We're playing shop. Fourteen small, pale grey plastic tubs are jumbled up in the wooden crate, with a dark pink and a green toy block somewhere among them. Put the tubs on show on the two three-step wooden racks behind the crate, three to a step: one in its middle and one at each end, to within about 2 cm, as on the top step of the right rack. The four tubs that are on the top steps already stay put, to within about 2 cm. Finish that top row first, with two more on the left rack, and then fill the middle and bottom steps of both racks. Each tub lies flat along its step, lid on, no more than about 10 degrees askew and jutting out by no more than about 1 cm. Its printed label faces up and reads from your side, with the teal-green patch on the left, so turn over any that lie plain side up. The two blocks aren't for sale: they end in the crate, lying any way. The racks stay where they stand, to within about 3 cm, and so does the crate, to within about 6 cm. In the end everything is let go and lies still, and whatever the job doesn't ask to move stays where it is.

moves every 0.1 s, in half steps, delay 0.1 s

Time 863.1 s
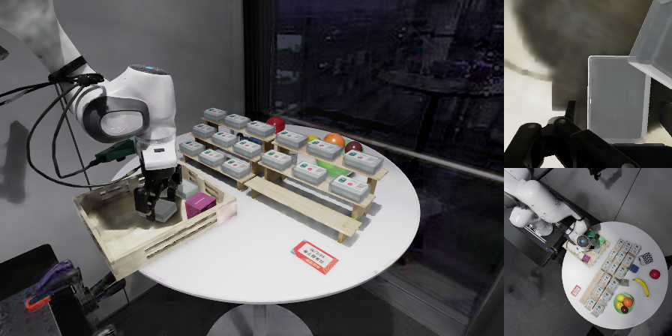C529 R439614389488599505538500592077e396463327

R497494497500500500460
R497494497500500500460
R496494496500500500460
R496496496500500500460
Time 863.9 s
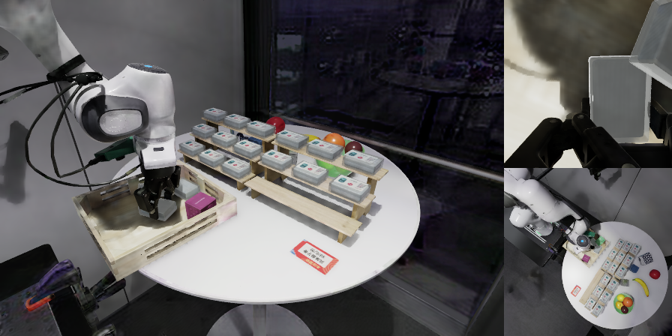C529 R439613389488599505538500592052e395462327

hold
hold
R507486487
R512474476
R522444468
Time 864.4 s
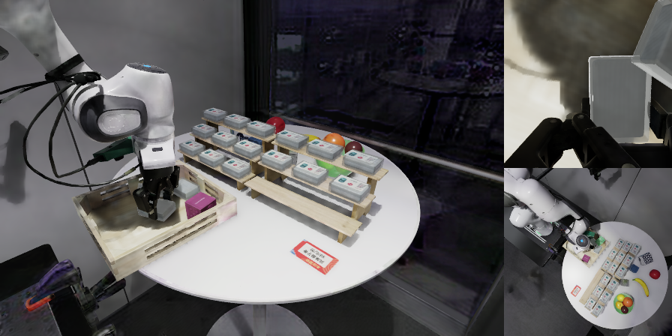C529 R439613388488599505538500592052e394462325

R530418465
R531384471
R526360478
R520360485
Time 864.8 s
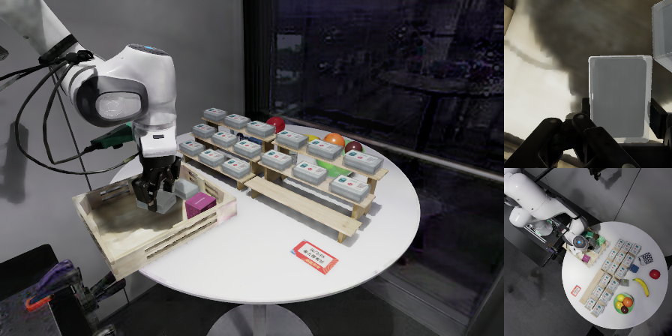C529 R442600385486599506538500593052e389459315

R518370493
R518402495
R523430497496504496490
R525464497494504497490
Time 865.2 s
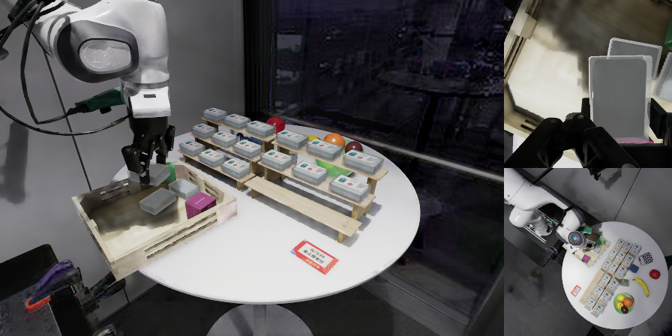C529 R441582384486599508537498593052e381456304

R525486497493504496490
R527500498493504496490
R527502498493504496490
R525502500493504496490
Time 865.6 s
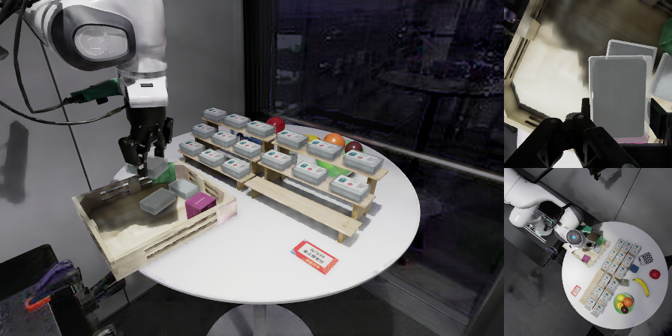C529 R441580384486599508537498593052e379456302

R525502500493504496490
R523502502494502497490
R517504505
R511508505
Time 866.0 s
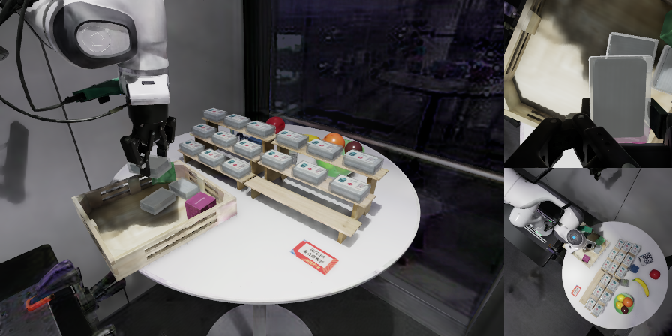C529 R443579383488599506538499592052e380456302

R506510506
R500510506
R499506504
R497500503
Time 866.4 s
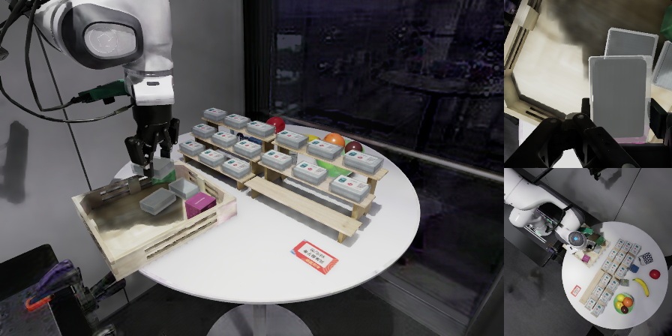C529 R444580383488599505538500592052e381456303

R497496503
R496496501
R497496500
R499496499
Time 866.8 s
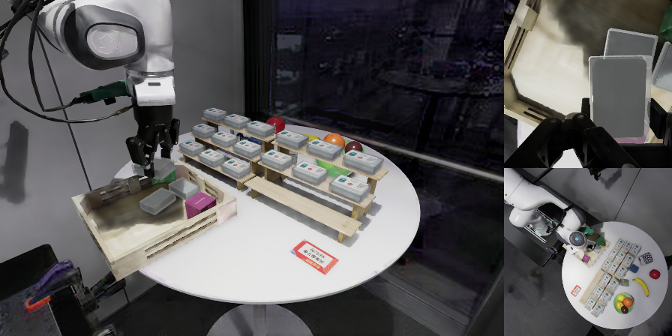C529 R444581384488599505538500593052e382456304

R499496499
R499496499
R499496499
R499496499
R499496499
R511504488501504499490
R526510478500506497490
R557522458498514493490
R585536440497520492490
R606550427496530487490
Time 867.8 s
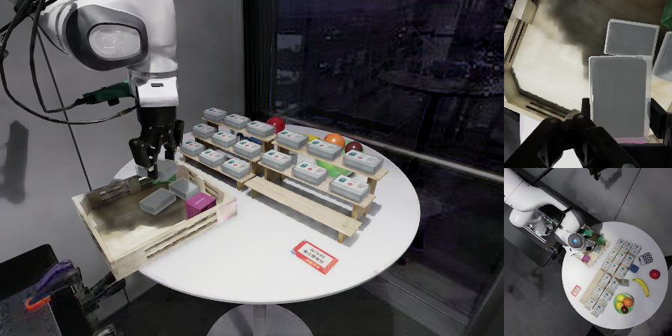C529 R448581381489599505541500591052e383456304

R619560417494536489490
R617566419493542490490
R615568421493544493490
R609564430494542497490
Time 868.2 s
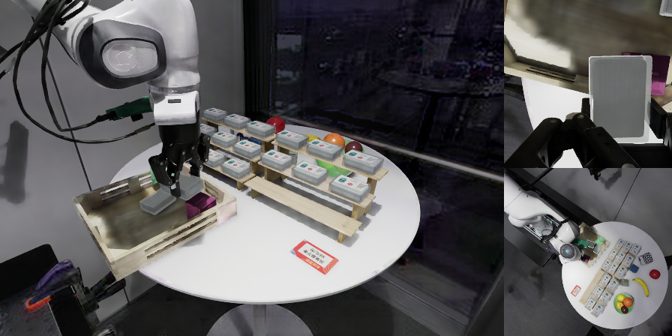C529 R464586369496600505557499582052e387457306

R609560436496542499490
R606556444499538501490
R602556449501538504490
R593558456507534507490
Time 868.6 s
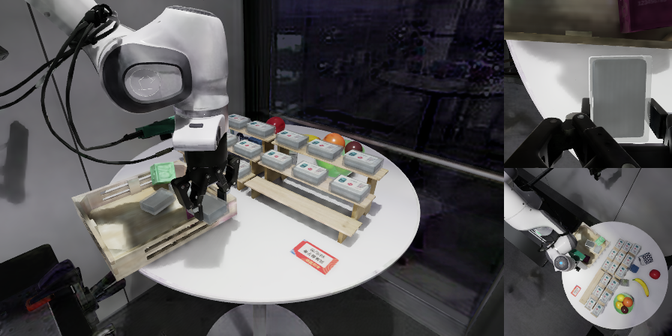C529 R478592358498600504573499569052e394458310

R588560460509532508490
R581562465510526507490
R576564467509522505490
R566566472509516505490
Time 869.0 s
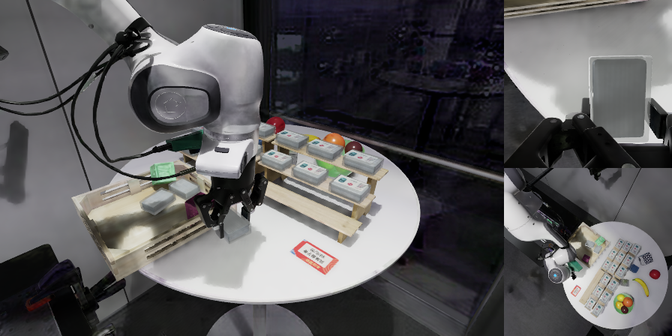C529 R489597352495600507583500555052e402461315

R558568475507514504490
R548570482507510504490
R538570487506506503490
R528568494504502501490
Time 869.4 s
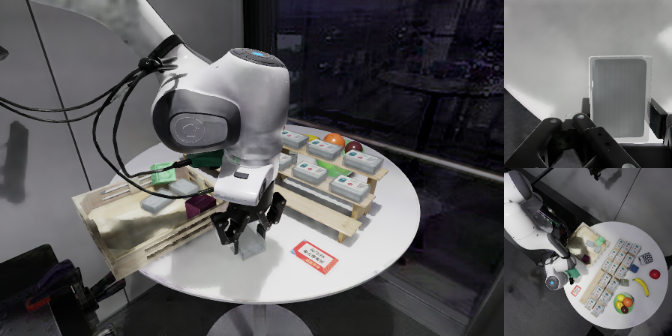C529 R495605348493599510588501548052e410465320

R521564498
R516556501
R513548504
R511538503506500500490
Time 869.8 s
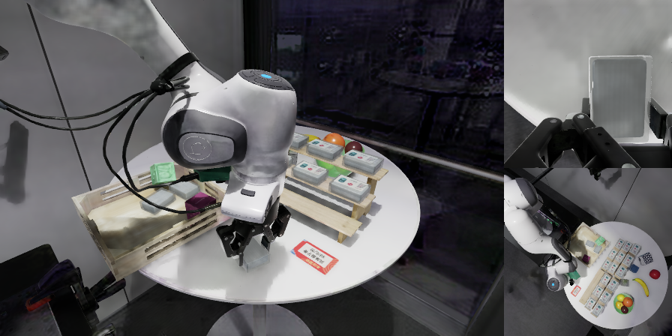C529 R497610347493599510588501548052e413468322

R511530503506500500490
R511524503506500500490
R511522503506500500490
R510522501506500500490
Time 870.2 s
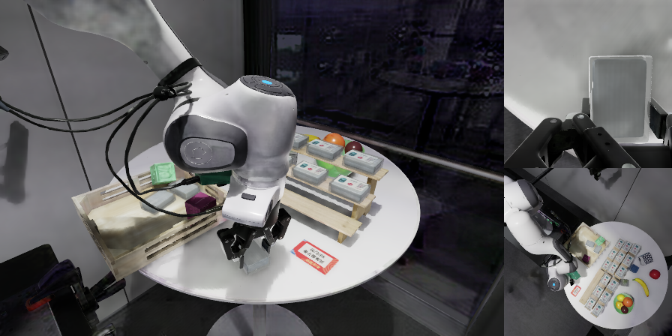C529 R497611347493599510588501547052e415469323

R510522501506500500490
R510522498
R507518498
R506510500
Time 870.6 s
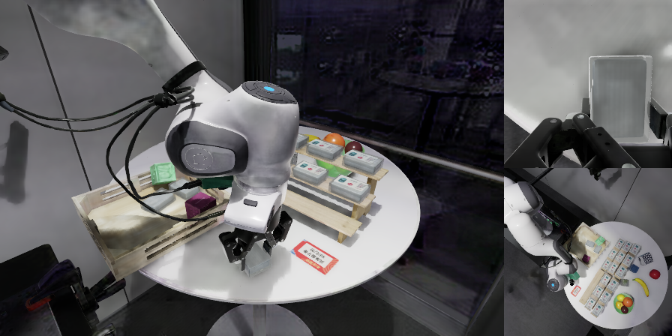C529 R498613347493599512588500547052e416469323

R503502503
R500496503
R497498503
R497498500
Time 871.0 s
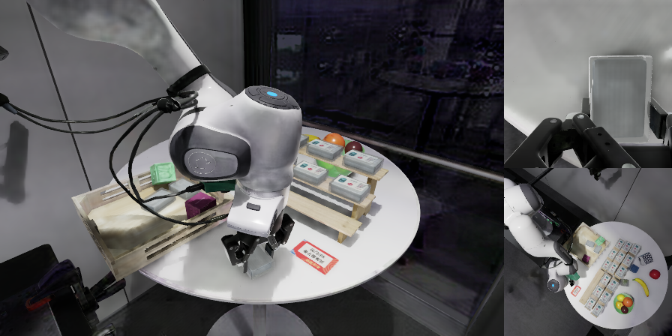C529 R498614347493599512588500547052e417470324

hold
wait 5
R496498499500500500532
R496498499500500500532
R496498499500500500532
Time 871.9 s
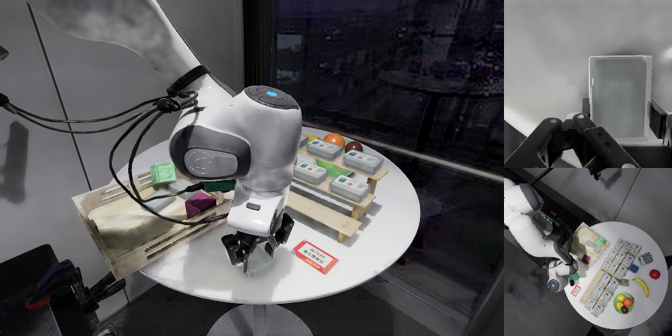C529 R498614347493599512588500547059e417470324

R496498499500500500525
R496498499500500500513
hold
hold
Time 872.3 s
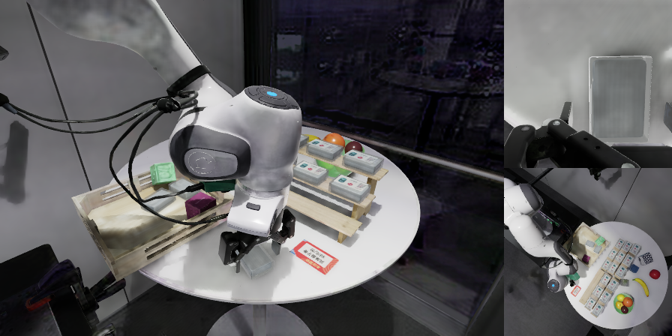C529 R498614347493599512588500547083e417470324

hold
hold
hold
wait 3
R496478501
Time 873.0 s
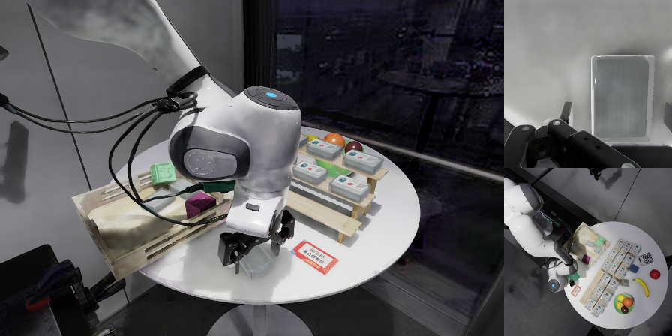C529 R498615347493599512588500547083e417470324

R492462500
R494450497499492501500
R494446494497482506500
R496448493490456516500
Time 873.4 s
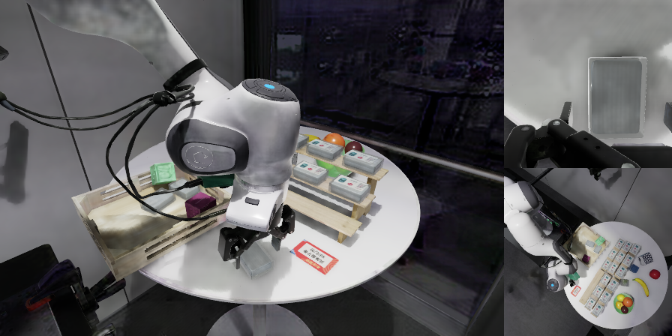C529 R498610348494599513587499550083e415469323

R500454492485434522500
R513464498484412531500
R527476504484398537500
R538490506487392546500
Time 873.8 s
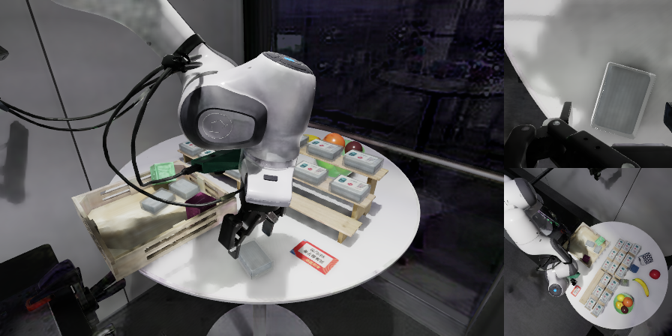C529 R495603348481598506566508575083e414468322

R548508508488390550500
R553520509495390557500
R555526506498392562500
R557526505504400565500
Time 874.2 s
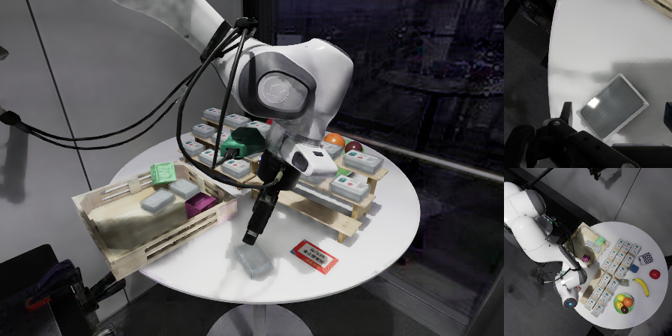C529 R496598351460591489512517598083e423476328

R559522505507408565500
R554522502510426556500
R548522499508440549500
R534528488503462534500
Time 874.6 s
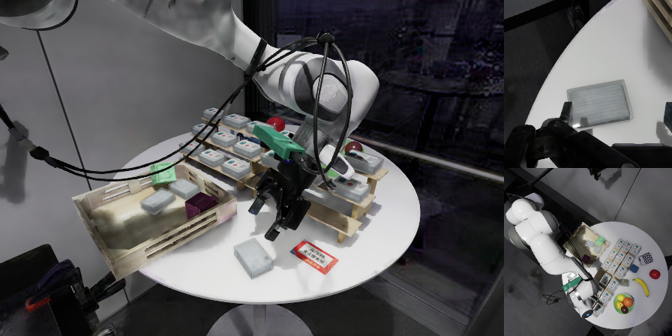C529 R500599355442576471459503591083e438495335

R521532478499478521500
R517528477496490510500
R514516474494496506500
R514506477494498503500
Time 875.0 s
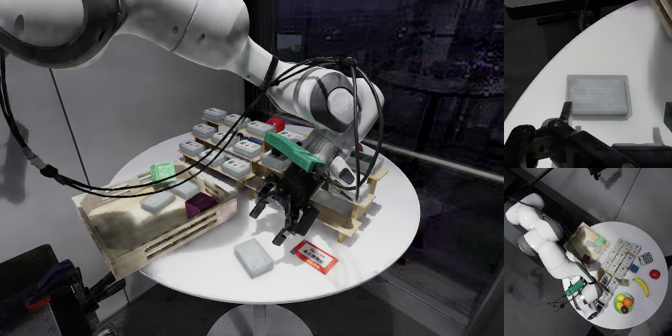C529 R501602355439572468451497587083e443503336

R515504478493498502500
R512504479493498502500
R512506479492498503500
R511506483493500502500
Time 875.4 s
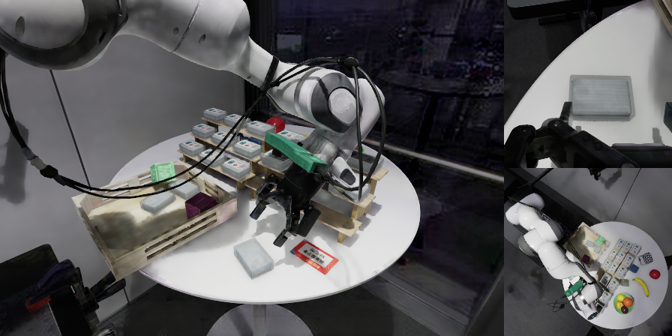C529 R501602354439572466450498587083e443504336

R510508490
R507510496
R504508501
R500502506
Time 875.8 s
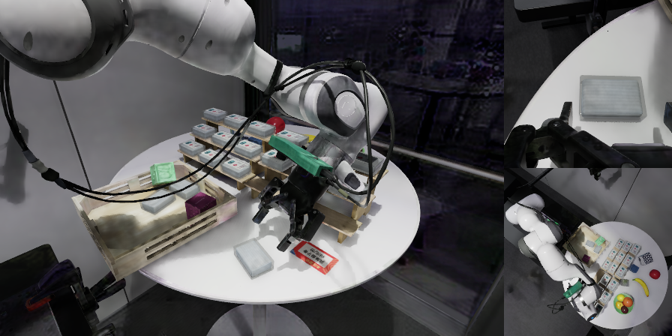C529 R503603352438571465450499587083e445506335

R499498504
R497496503
R497496500
R497496500
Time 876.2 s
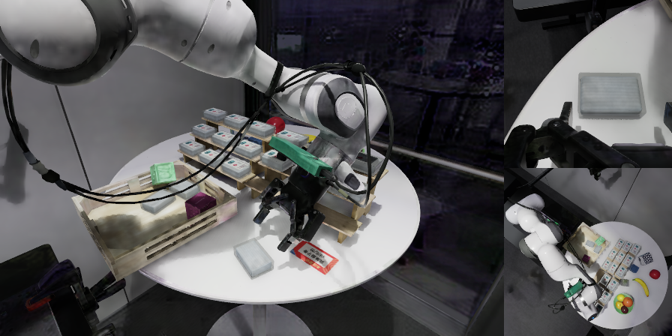C529 R503603352438571465451500587083e445507335

R497496500
R497496500
R496496499
R497496497
R497496497
R497496497
R499496496
R490506490
R481516485
R477522483
R476526485
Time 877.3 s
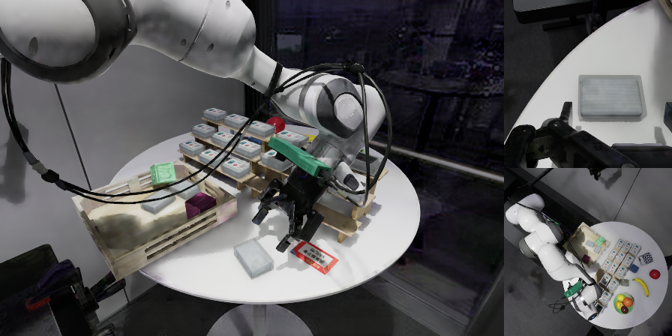C529 R501604351438570465451500587083e445506335

R481522488
R486518492
R491512495
R494510497
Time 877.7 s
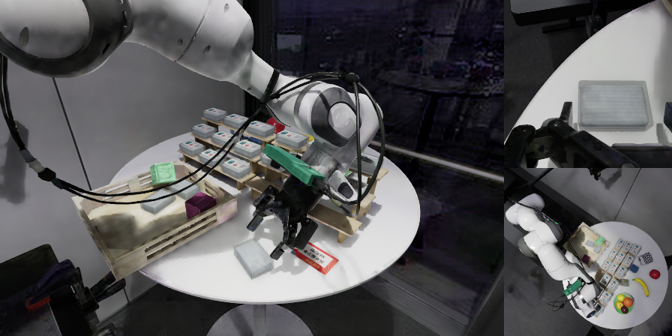C529 R499606350437569465451500587083e444505335

R496510496
R497510497
R497510497
R497510497
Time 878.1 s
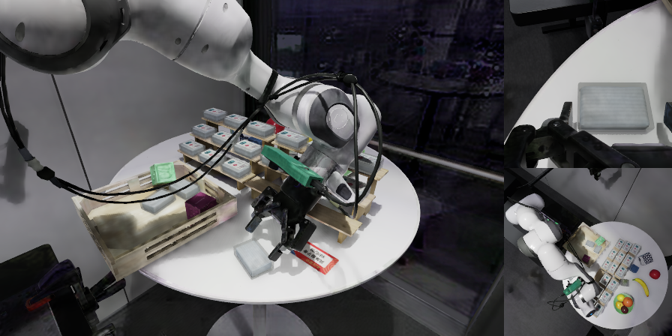C529 R498607350437569465451500587083e444504335

R497510497
R497510497
R497510497
R497510497
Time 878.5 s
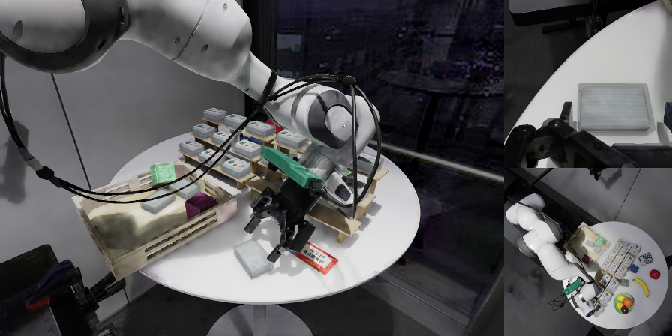C529 R498607350437569465451500587083e443504335

R497510497
R497510497
R499510499
R499510499
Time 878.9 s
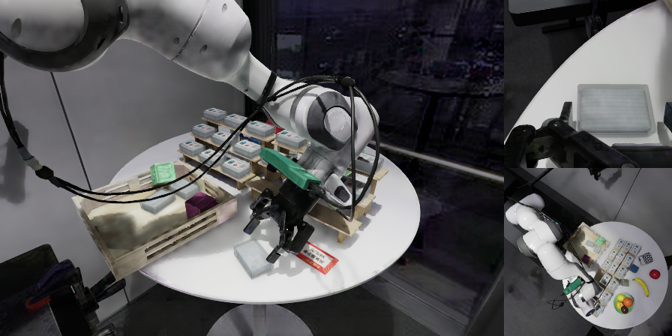C529 R498608349437569465451500587083e443503335

R499510499
R497510497
R497510497
R496508496
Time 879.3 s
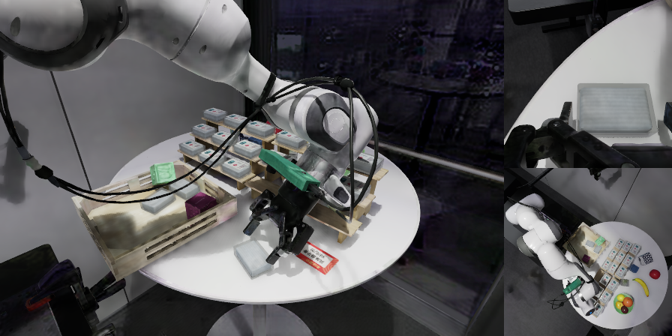C529 R497609349438570465451500587083e443503335

R496508496
R496508496
R491514495
R486518492
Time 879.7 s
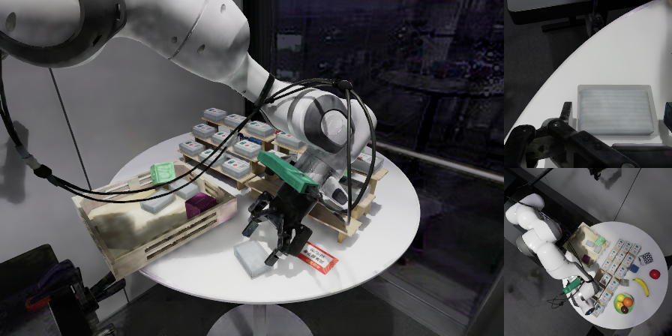C529 R497609349438570465451500587083e443502335

R483524489
R479524488
R480524489
R481520490
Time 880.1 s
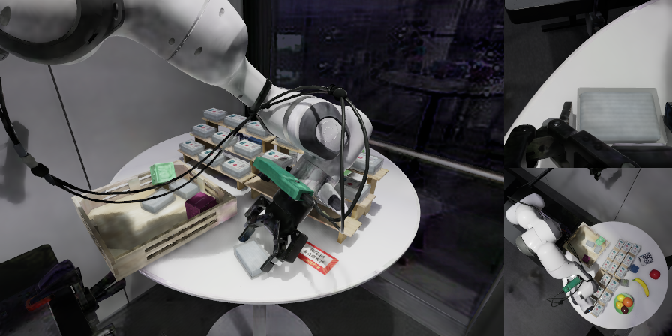C529 R494613347438570465451500587083e442501335

R487514493
R493508496
R497502497
hold
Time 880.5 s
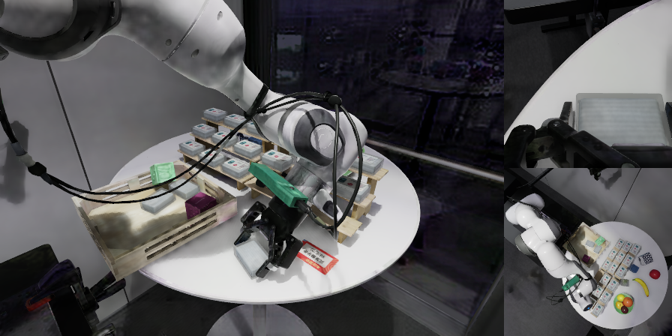C529 R493614346438570465451500587083e442500335

hold
hold
hold
hold
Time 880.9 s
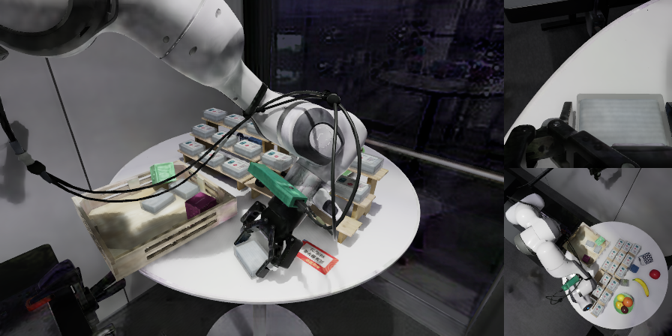C529 R493614346439571465451500587083e441500335

hold
hold
hold
R501502501501500501460
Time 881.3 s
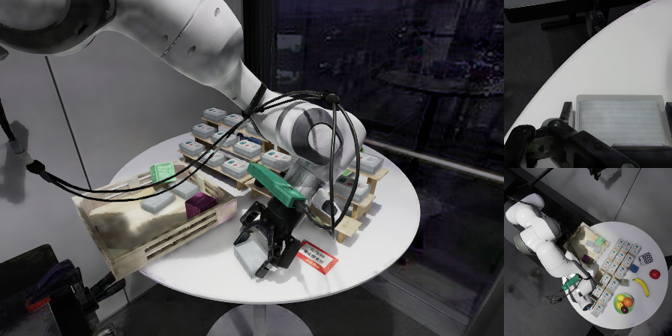C529 R492614346439571465451500587083e441499335

R501502501501500501460
R501502501501500501460
R501502501501500501460
R501502501501500501460
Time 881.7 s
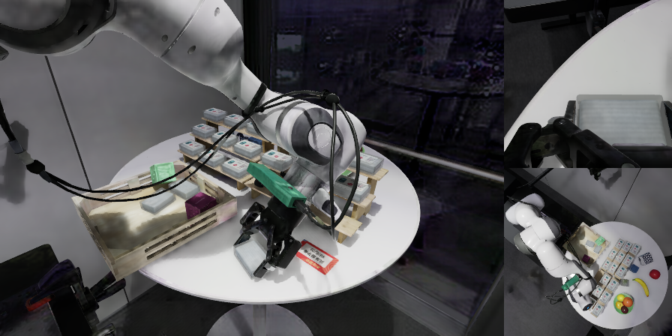C529 R492614346439571465451500587077e441499335

R501502501501500501460
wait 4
R501490501501500499490
R501478501501500496490
R503468500502498480490
R504458501502496463490
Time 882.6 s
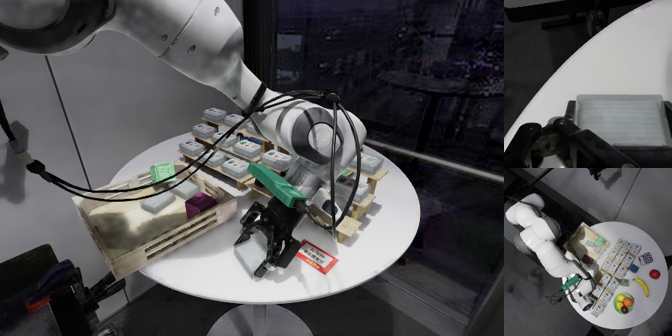C529 R493614346439571465450500587076e440498335

R499448499497490442490
R487440496493488427490
R473436496487488415490
R463438495486488411490
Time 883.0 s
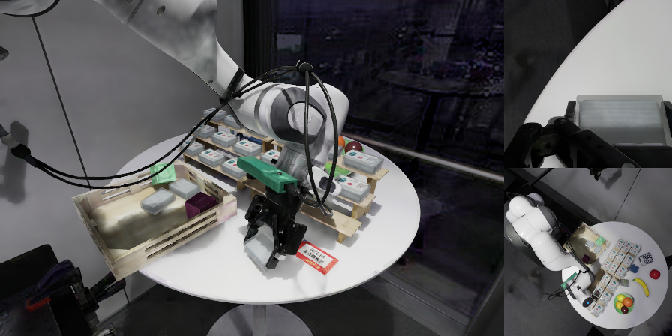C529 R499610347463585462447514584076e431486334

R459444494484492410490
R462452494486494411490
R469458495490498412490
R477462498496502415490
